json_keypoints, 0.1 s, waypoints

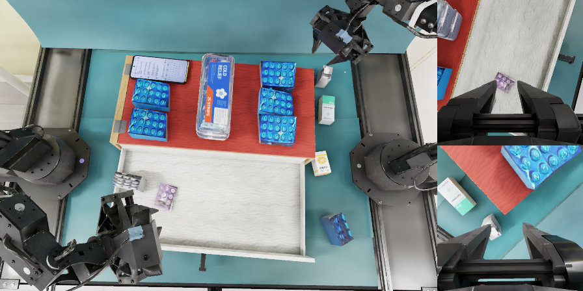R 273 -267 161, -10 23 -97, 69 71 9, 41. L -156 127 231, 31 -47 -83, -95 -24 -22, 29. Camera -163 5 806, 28 0 -96, 2 -100 1
{"right": {"points": [285.4, -293.9, 277.1, 251.8, -288.4, 158.1, 294.1, -245.0, 163.7]}, "left": {"points": [-193.4, 183.5, 330.6, -179.0, 121.3, 226.1, -133.0, 133.0, 236.8]}}

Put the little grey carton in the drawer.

{"right": {"points": [292.9, -304.8, 254.9, 254.8, -306.0, 136.9, 295.6, -258.6, 139.9]}, "left": {"points": [-233.6, 190.0, 323.7, -212.7, 129.1, 219.7, -168.8, 140.9, 232.3]}}
